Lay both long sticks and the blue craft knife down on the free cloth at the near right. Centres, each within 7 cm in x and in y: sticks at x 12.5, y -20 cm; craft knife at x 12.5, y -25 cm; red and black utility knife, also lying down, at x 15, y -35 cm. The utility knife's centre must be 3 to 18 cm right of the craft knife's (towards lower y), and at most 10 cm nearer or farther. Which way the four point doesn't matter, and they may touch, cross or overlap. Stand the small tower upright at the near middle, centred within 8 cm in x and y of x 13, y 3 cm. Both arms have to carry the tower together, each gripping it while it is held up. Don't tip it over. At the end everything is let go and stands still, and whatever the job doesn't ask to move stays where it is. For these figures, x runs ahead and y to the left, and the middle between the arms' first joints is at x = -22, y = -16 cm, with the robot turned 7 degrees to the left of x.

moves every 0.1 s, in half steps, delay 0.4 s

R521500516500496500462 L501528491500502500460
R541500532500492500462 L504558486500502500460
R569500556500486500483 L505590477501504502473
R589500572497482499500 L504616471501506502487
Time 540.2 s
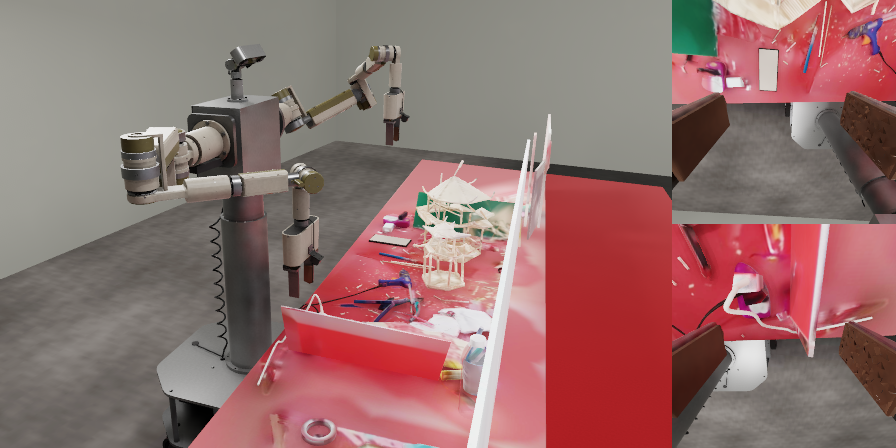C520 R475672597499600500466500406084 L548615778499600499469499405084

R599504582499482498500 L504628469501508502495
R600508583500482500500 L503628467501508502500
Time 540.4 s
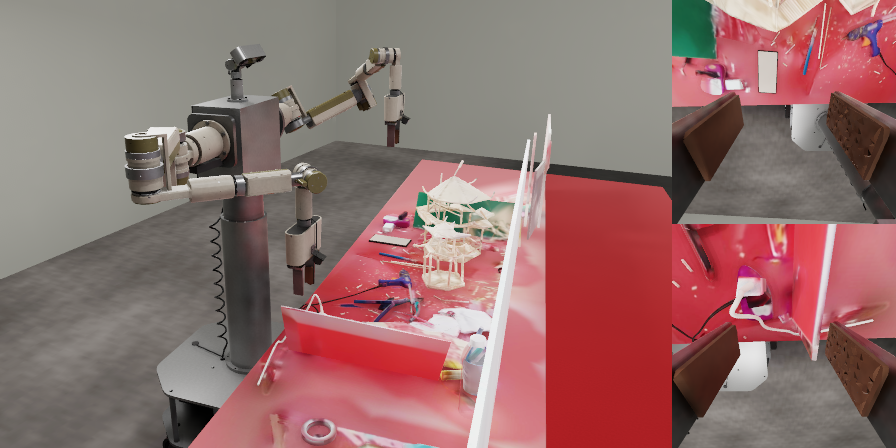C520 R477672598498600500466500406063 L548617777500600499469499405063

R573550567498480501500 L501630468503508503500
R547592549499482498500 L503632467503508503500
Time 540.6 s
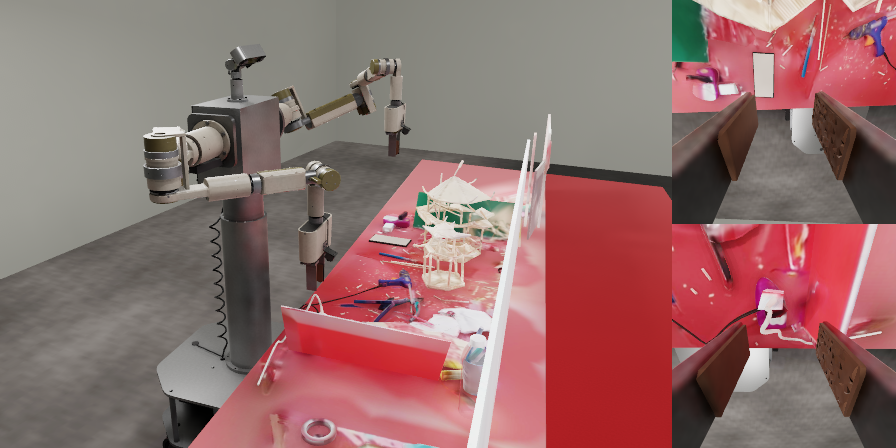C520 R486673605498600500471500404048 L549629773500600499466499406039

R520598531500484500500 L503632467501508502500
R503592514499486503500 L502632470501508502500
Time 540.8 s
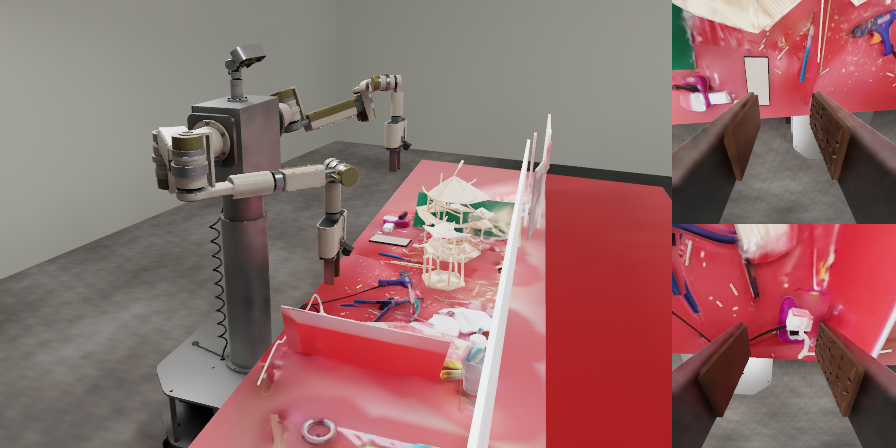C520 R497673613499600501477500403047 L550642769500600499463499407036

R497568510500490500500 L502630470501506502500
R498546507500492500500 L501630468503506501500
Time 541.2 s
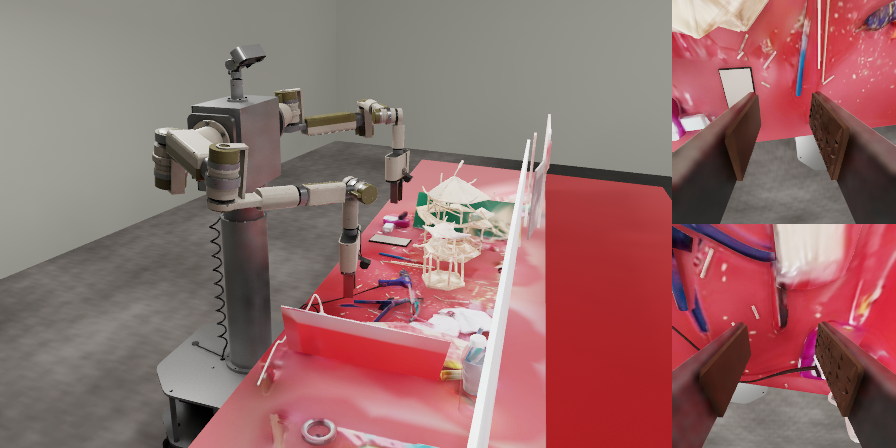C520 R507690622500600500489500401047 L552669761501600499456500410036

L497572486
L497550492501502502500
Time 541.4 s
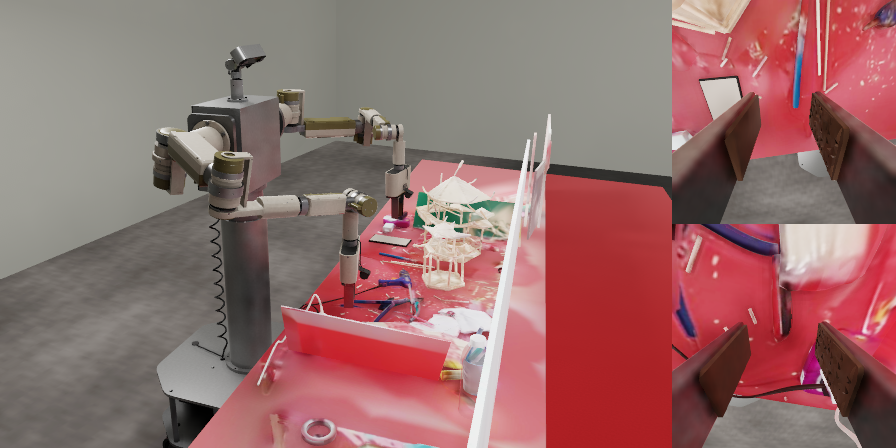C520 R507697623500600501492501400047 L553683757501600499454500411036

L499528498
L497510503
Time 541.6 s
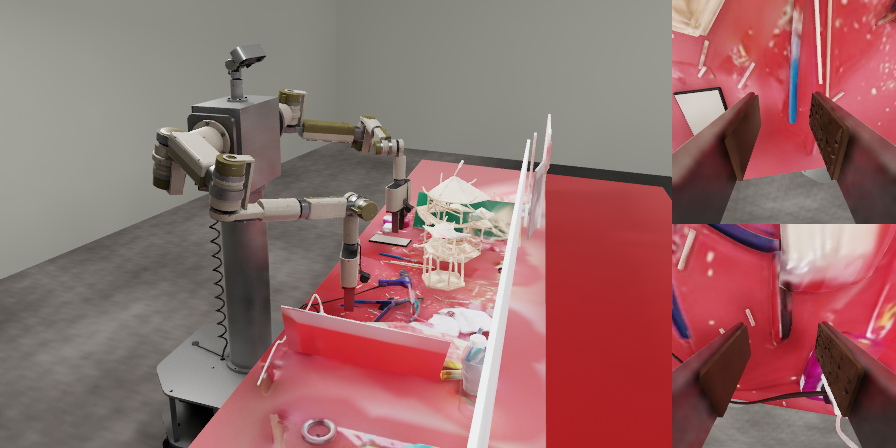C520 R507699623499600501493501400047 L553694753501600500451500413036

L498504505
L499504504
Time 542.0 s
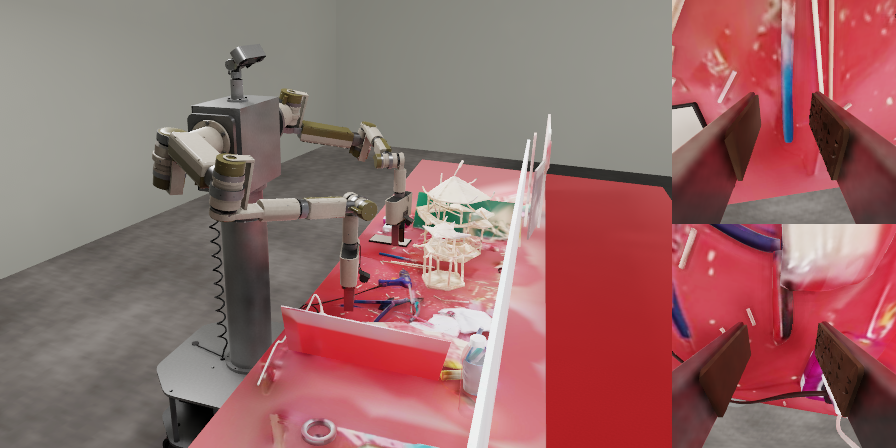C520 R507699623499600501493501400047 L553702751501600500449500414036

L499502503
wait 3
R498526501 L497526499
R494550500 L497554497500498500500
R489562500 L497560497
R489568500 L495558498501496502500
R490560501 L496544499
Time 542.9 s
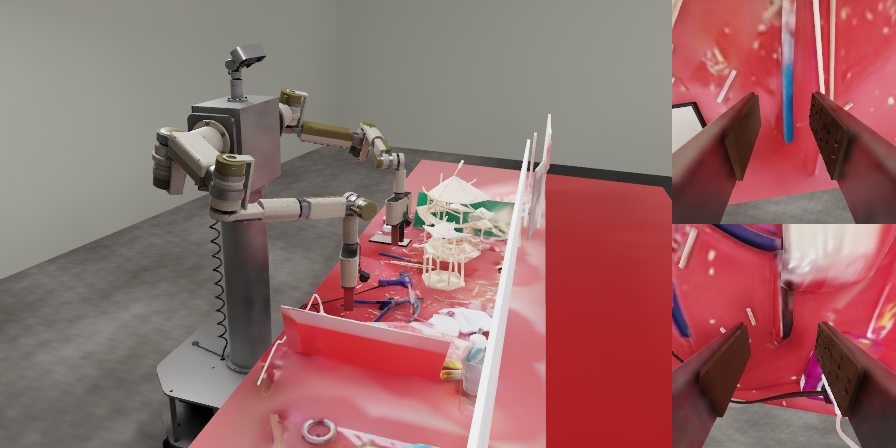C520 R507700623500600500493500400047 L553704751501600500449500414036

R492550503 L497530499
R496536501 L499514498
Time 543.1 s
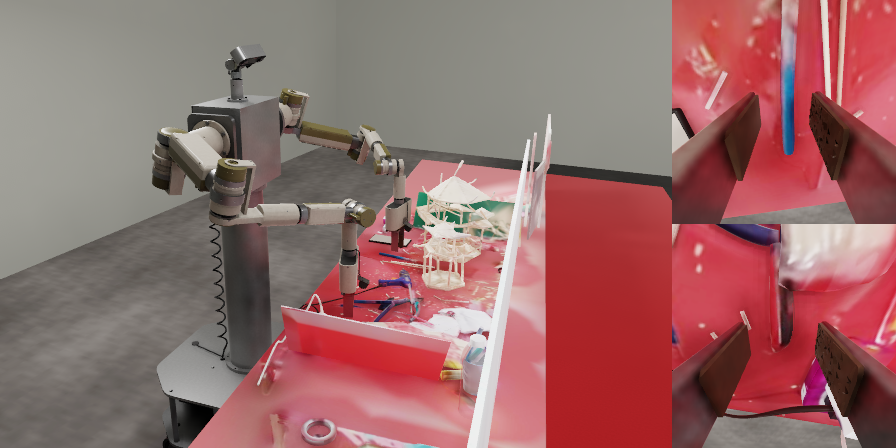C520 R506705623500600500493500400047 L553710751501600500450500413036

R500500500 L500500500
R500500500 L500500500
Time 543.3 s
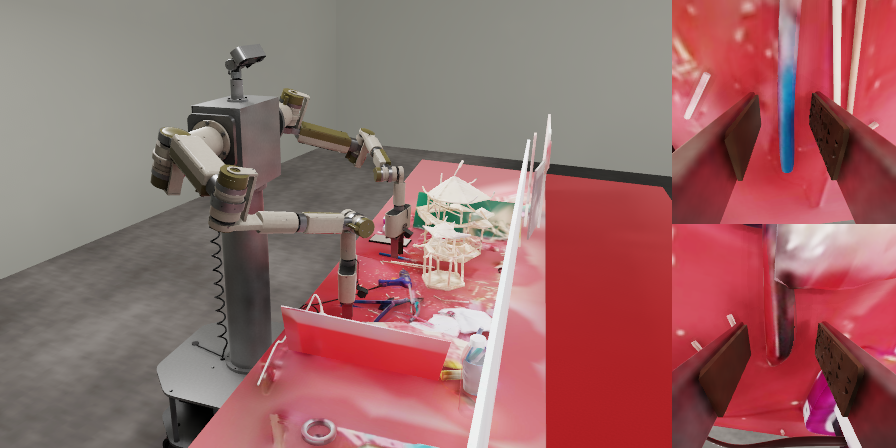C520 R505712623500600500493500400047 L553715751500600500451500413036

R498504501 L499512503
L498504501
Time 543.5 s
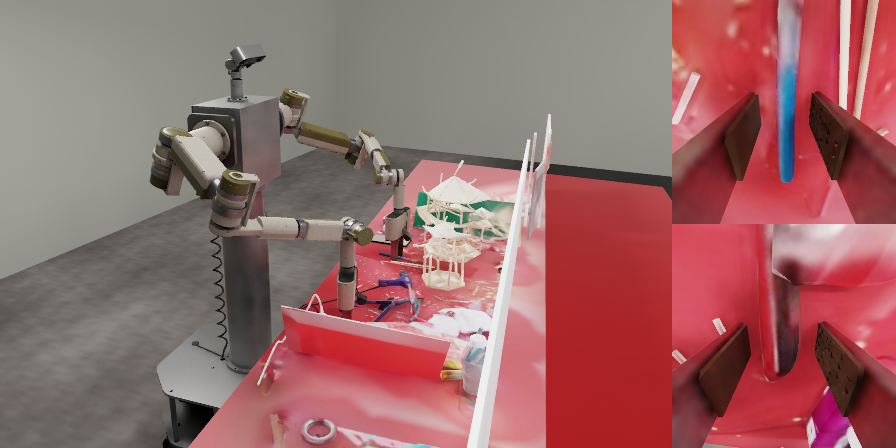C520 R505717623500600500493500400047 L553717751500600500452500413036

hold
hold
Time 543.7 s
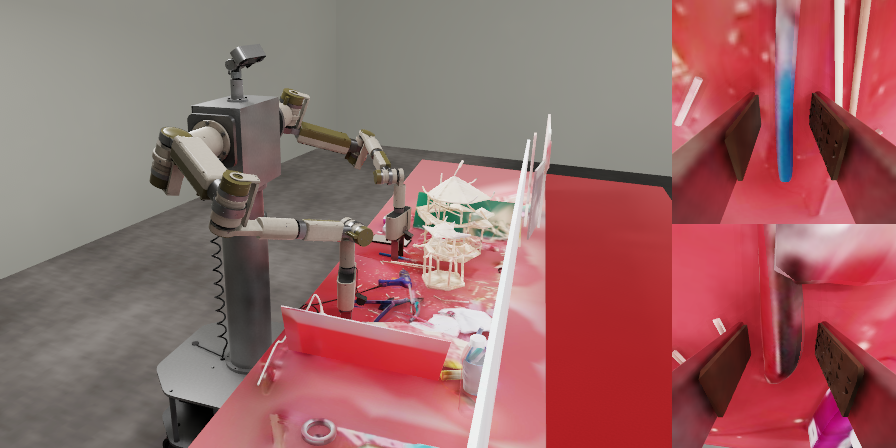C520 R505717623500600500493500400047 L553717750500600500451500413036

R500502500500502500460 L500500500500500500464
R500506500500502500460 L500498500500500500464
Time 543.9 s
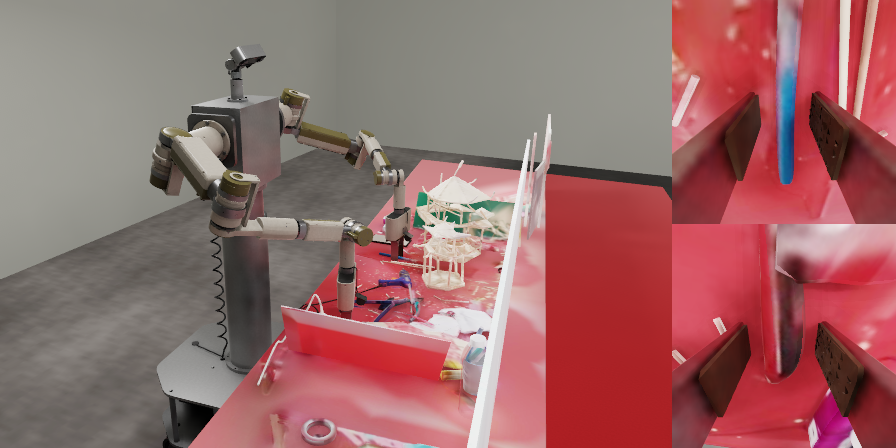C520 R505717623500600500494500400047 L553717750500600500452500412036

R500504500500500500475 L501498502500500500485
R500502500500500500475 L501496502500500500486
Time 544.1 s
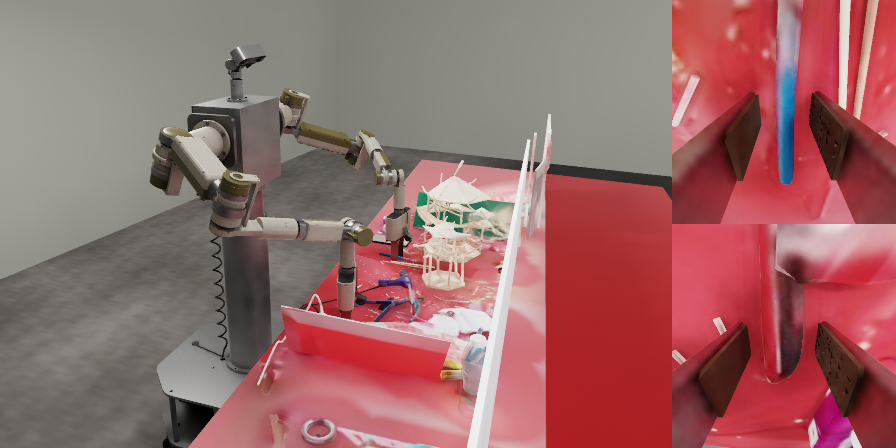C520 R505717623500600500494500400047 L553717750500600500452500412036

R499500498500500500475 L500498500500500500486
hold
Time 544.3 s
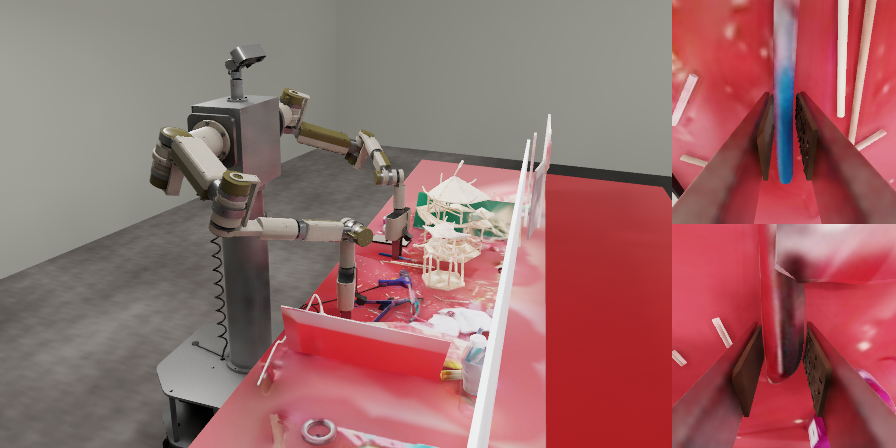C520 R505717623499600500493500400026 L553717750500600500452500412015

hold
hold
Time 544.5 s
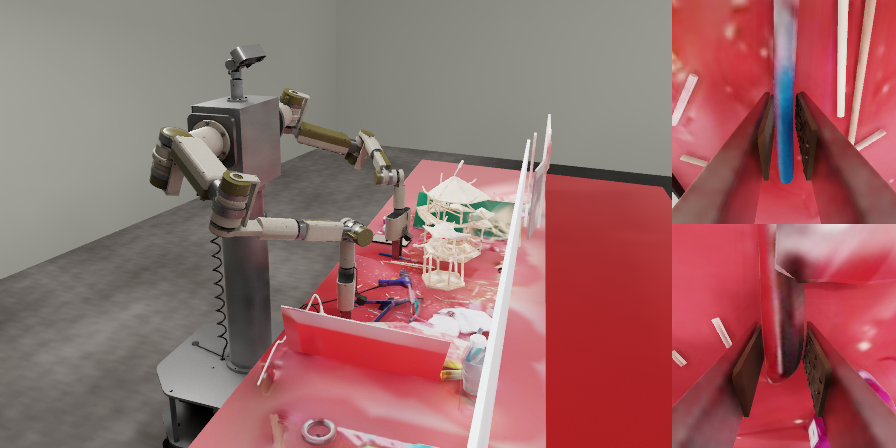C520 R505717623499600500493500400026 L553717750500600500452500412015

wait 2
R499498504 L499470498
R500494506 L499438498
R501488508 L476432462499530498490
R501484508 L449436429499560498490
R501480510 L430464406500572500490
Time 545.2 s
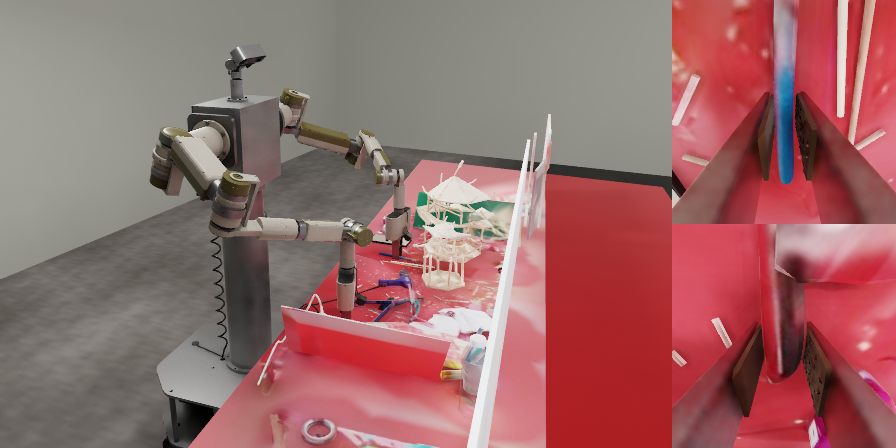C520 R505717623500600500493500400026 L553716750500600500451500413015

R501478510 L423490391498576501490
R499462515 L416500388498576501490
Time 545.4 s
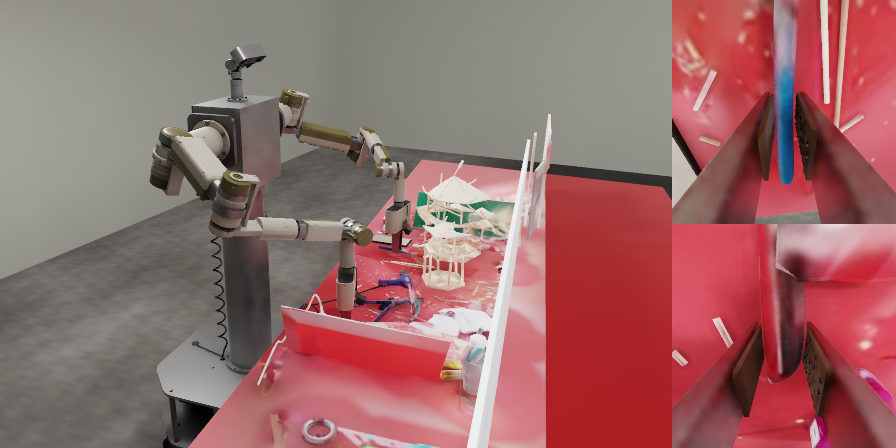C520 R504716624499600500493500400026 L552709749500600500447500415015

R497448520 L414500389500576500490
R500468513 L416500390500574500490
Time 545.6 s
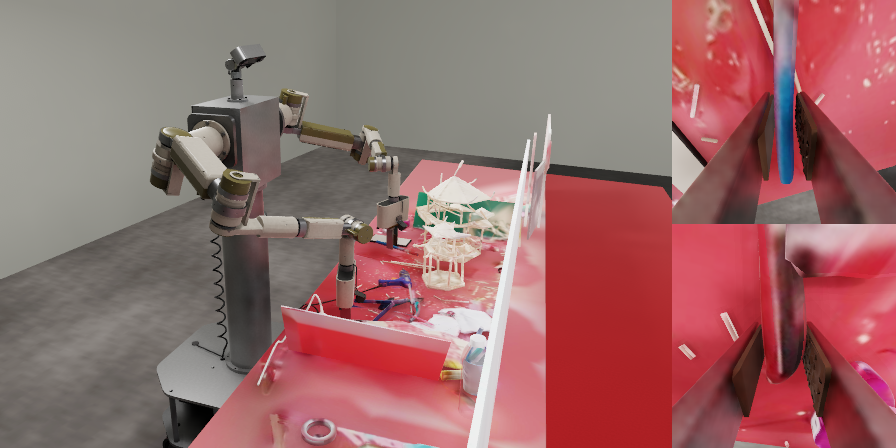C520 R504715625499600500493500400026 L546703741500600500428500431015

R501492504 L412500385500576500490
L413500387500576500490
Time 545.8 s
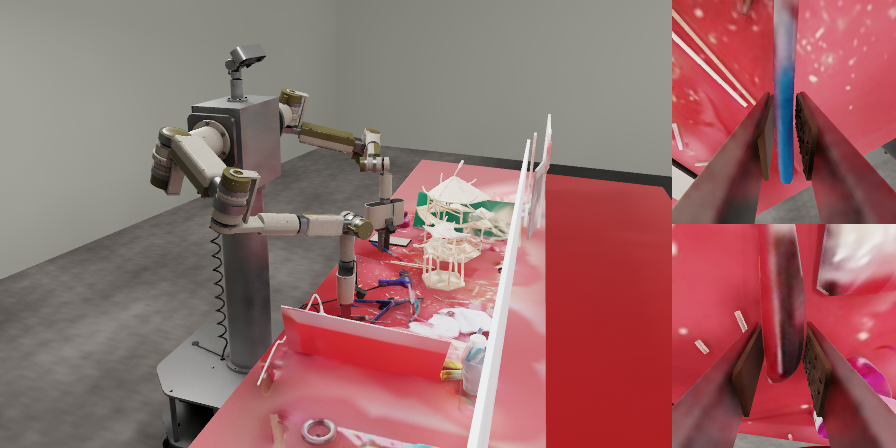C520 R504712626499600500493500400026 L537702729500600499411500455015

L414498389498576501490
L417498392498574501490
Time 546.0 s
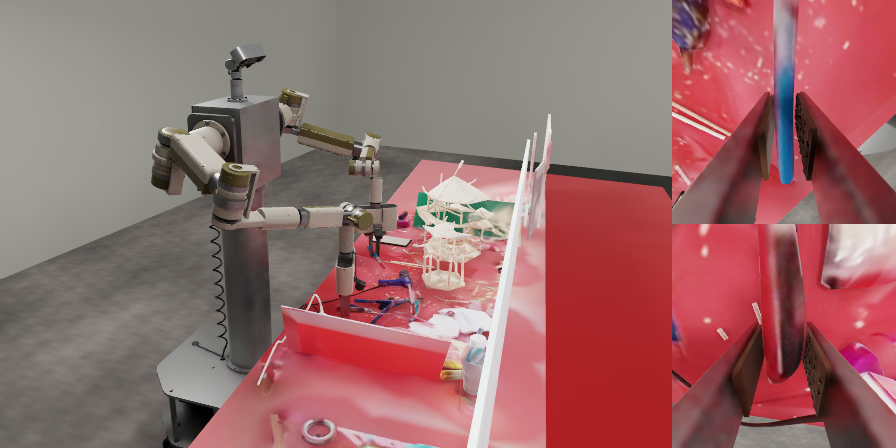C520 R504707628500600501493501400026 L528702717500600500401500483015

L418500395500570500490
L427516409500564500490
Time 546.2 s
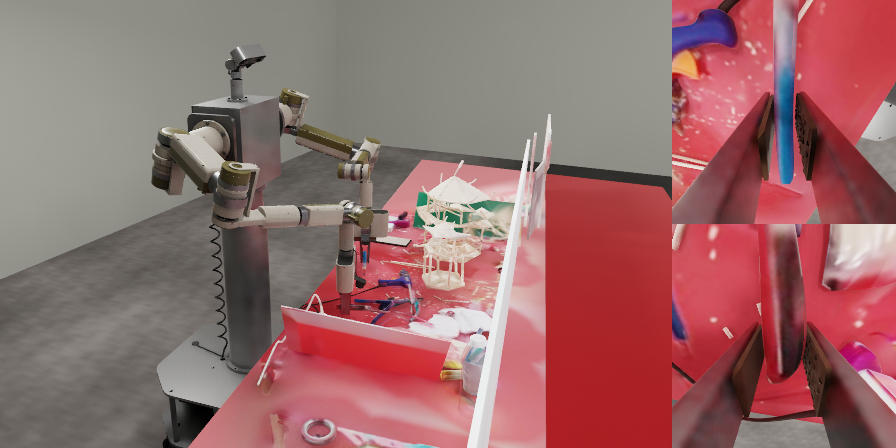C520 R504706628500600501493501400026 L519702706500600500401500512015

L440534426500556500490
L462550458500534500490
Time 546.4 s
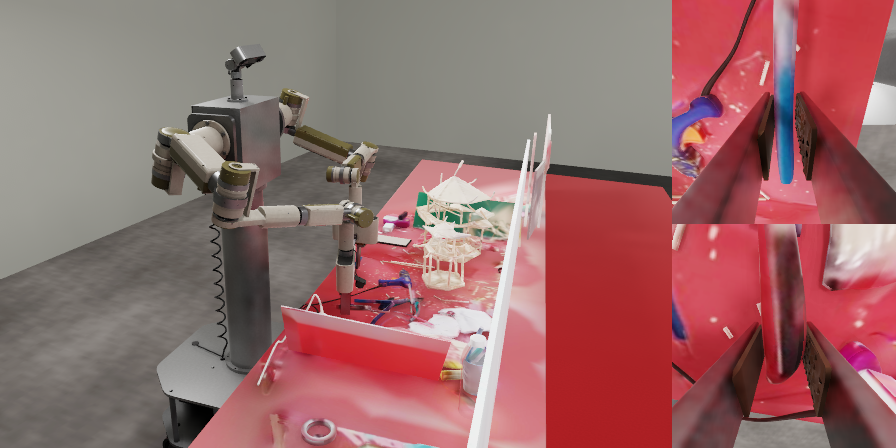C520 R504706628500600501493501400026 L511702694500600500409501540015

L481558483500516500490
L492548494501508502490
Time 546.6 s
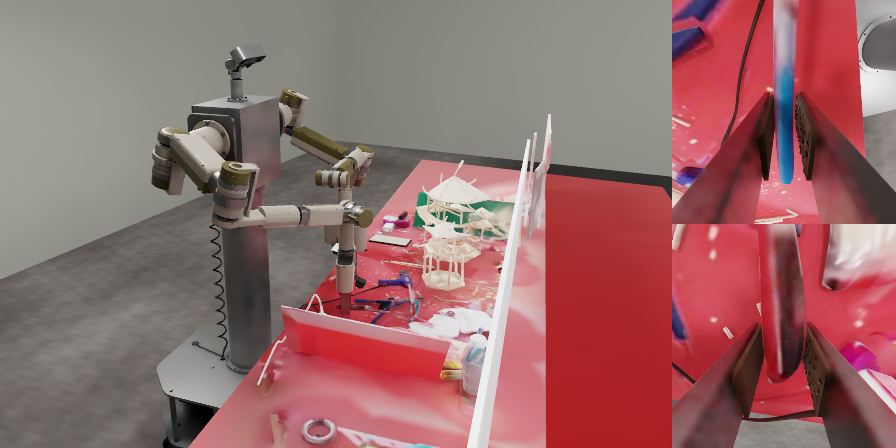C520 R504706628500600501493501400026 L503703683501600500422501563015

L497536499
L500518500
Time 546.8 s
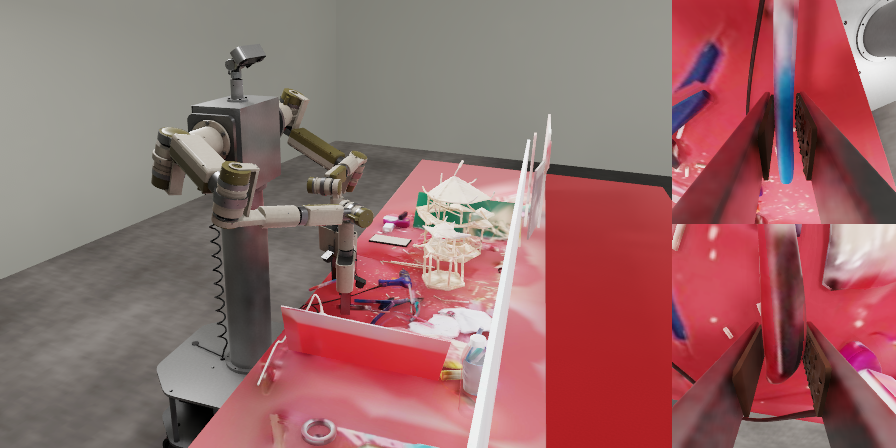C520 R504706628500600501493501400026 L498707677501600500435501576015

L498504501
hold
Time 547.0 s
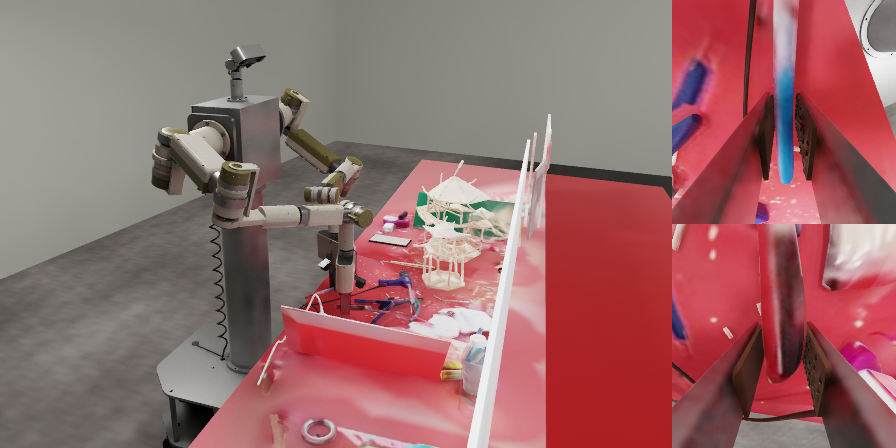C520 R504706628500600501493501400026 L497713676501600500439501579015

hold
L500502500500500500514
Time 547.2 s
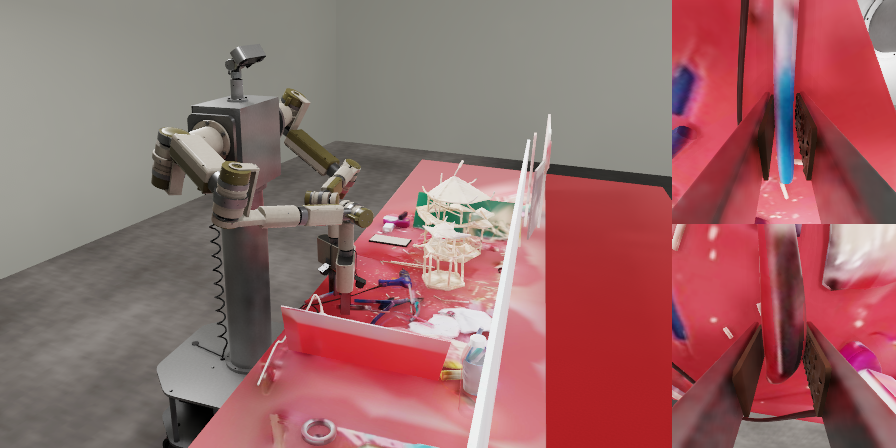C520 R504706628500600501493501400026 L497716676500600500439500579015

L500500500500500500510
hold
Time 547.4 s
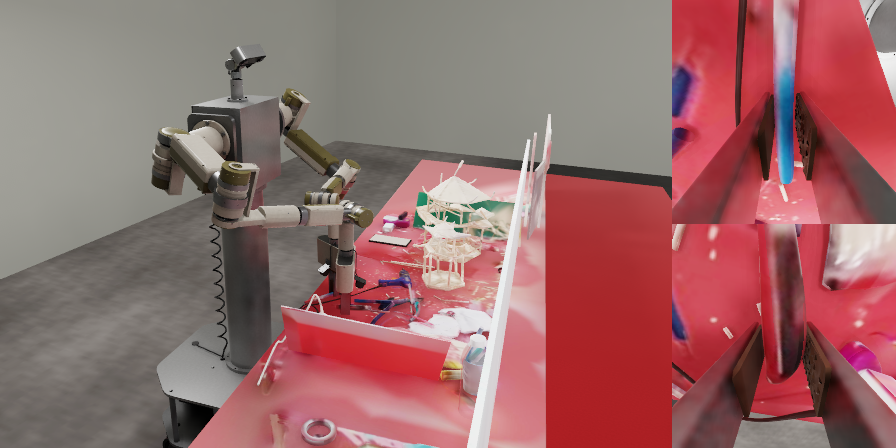C520 R504706628500600501493501400026 L497716676500600500439500579015

hold
hold
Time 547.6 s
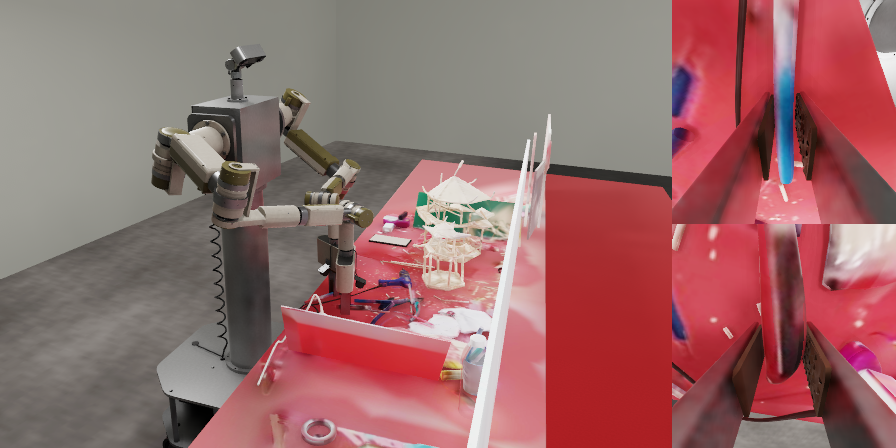C520 R504706628500600501493501400026 L497716676500600500439500579018

hold
hold
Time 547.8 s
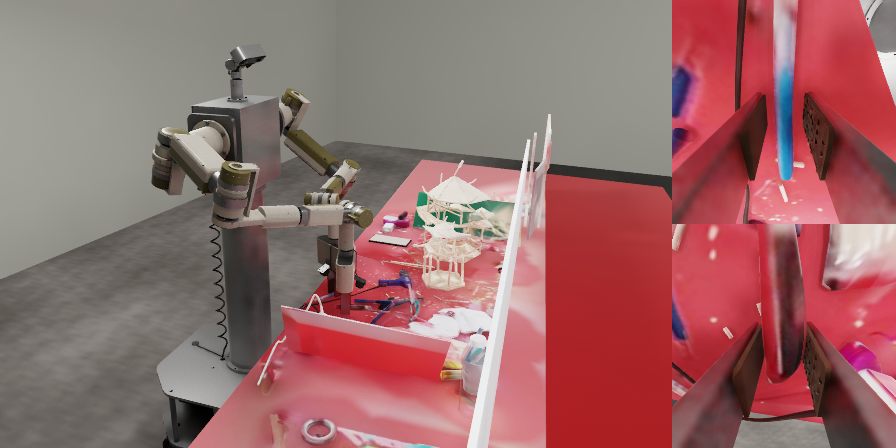C520 R504706628500600501493501400026 L497716676500600500439500579025

R491500510500514500490 L501470502500502500500
R481500519500530500490 L501440502
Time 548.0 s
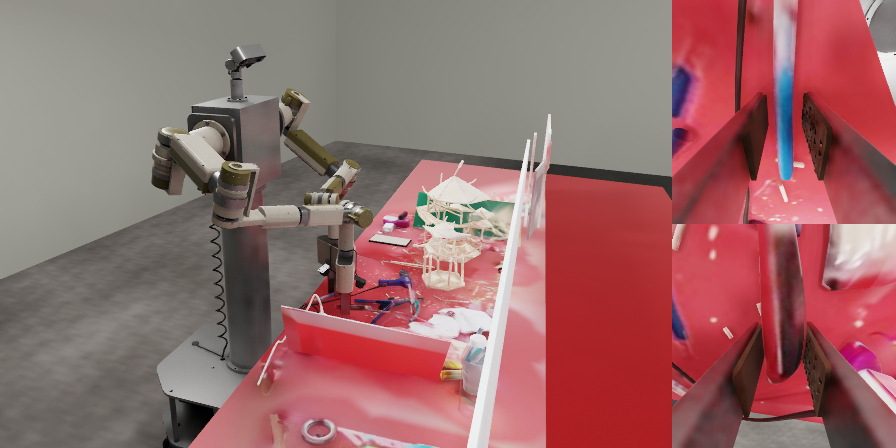C520 R504706628500600501493501400026 L497716676500600500439500579025

R472500533500548500490 L534434530499520498500
R460502544500562500490 L567438563499538498500
R456500550500566500490 L587466584500542500500
R456500550500568500490 L606494594499540498500
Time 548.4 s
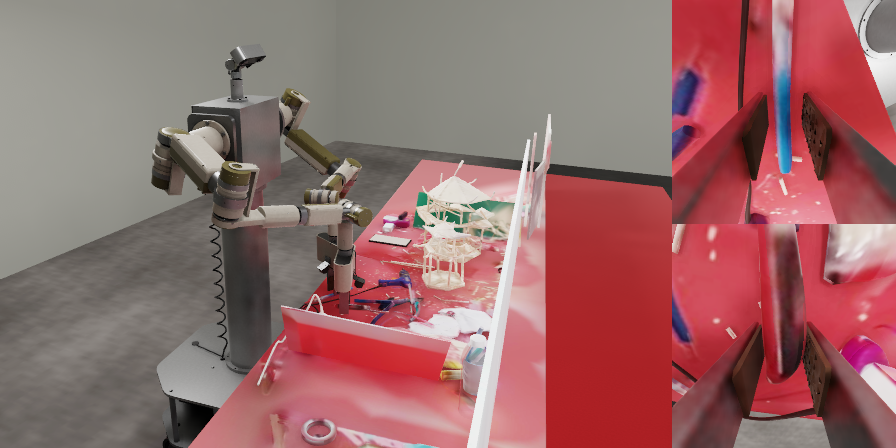C520 R503706630500600501484501401026 L496712676500600500440500580024

R460504548500562500490 L603504599500540500500
R463506545501558502490 L601504600502540499500
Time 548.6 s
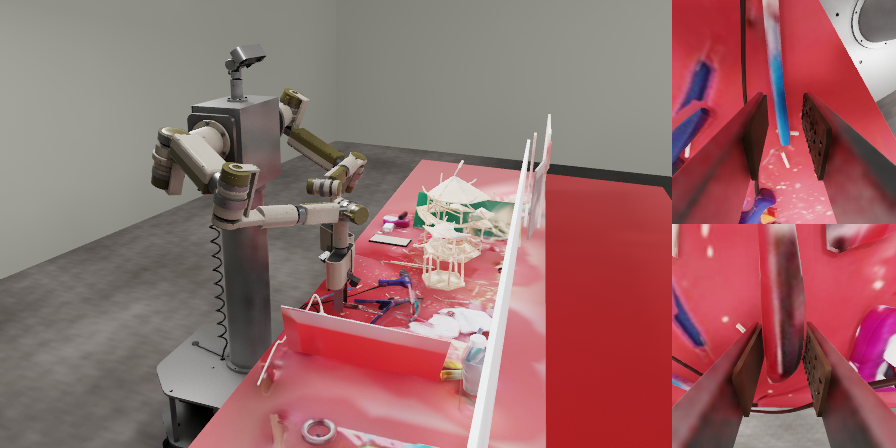C520 R499706634500600501463500407026 L500705680500600500449500586024

R472518533501552502490 L604504601502538499500
R480528522500544500490 L599504600500538500500
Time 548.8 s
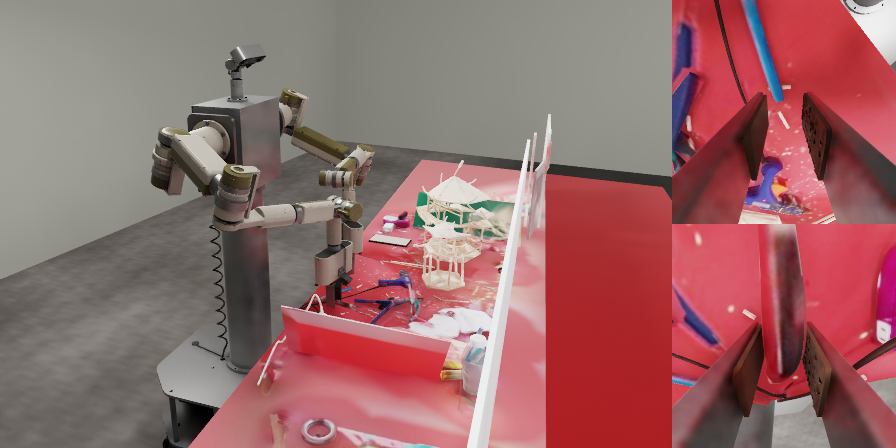C520 R495706639500600500439500420026 L510703689501600500465501594024

R488534513500530500490 L599504600500538500500
R495538504500518500490 L599504599500538500500
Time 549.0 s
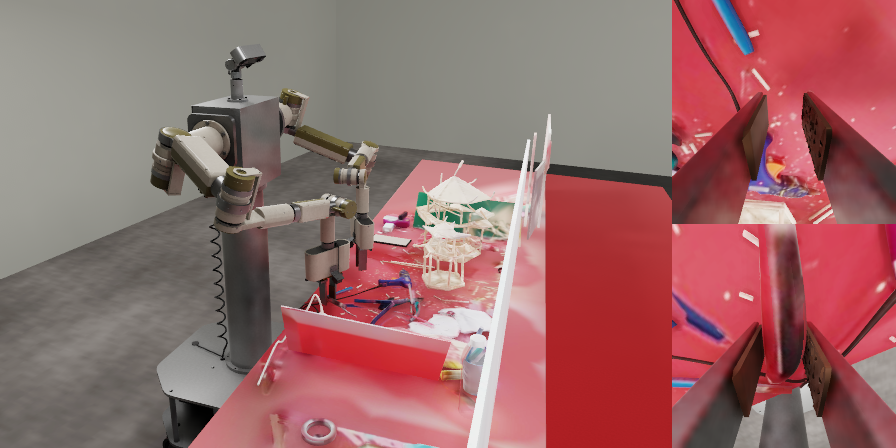C520 R490706644500600500422500438026 L521703700500600500481500598024

R498532501500510500490 L588502587500534500500
R496526501 L579502578502530499500
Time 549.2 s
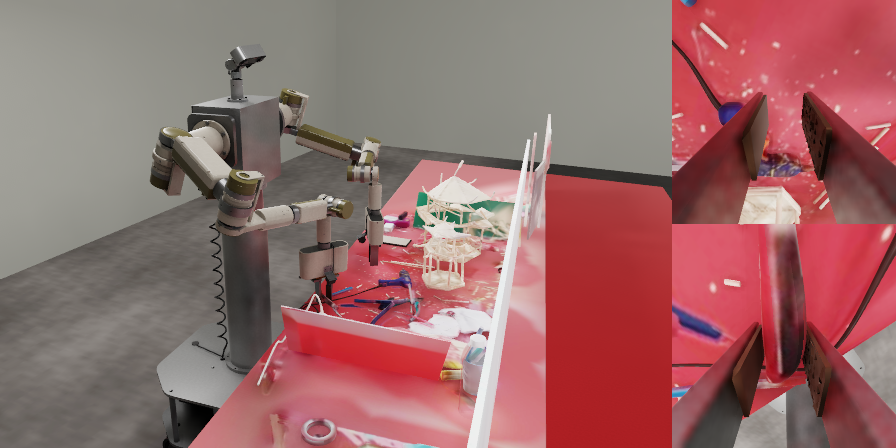C520 R488708647499600500411499454026 L531704710500600500497500600024

R498514501 L559502560499522498500
R498504501 L537500540500514500500
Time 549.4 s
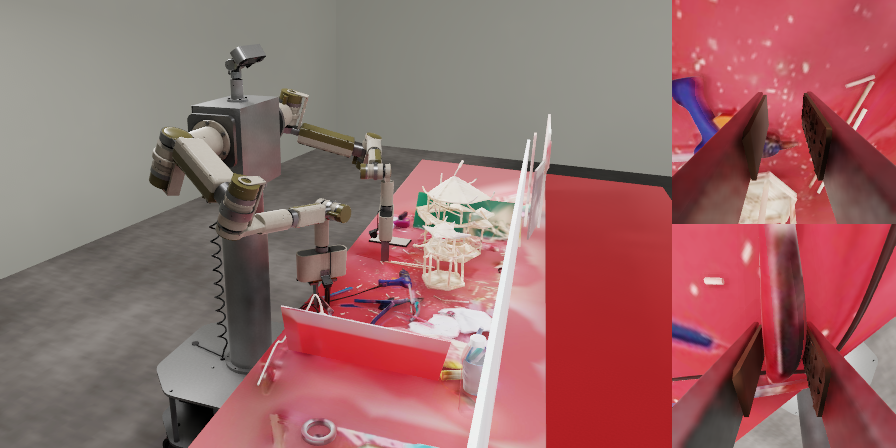C520 R487712648499600500407499463026 L542704721500600500513500599024

L517500519500506500500
L506500504
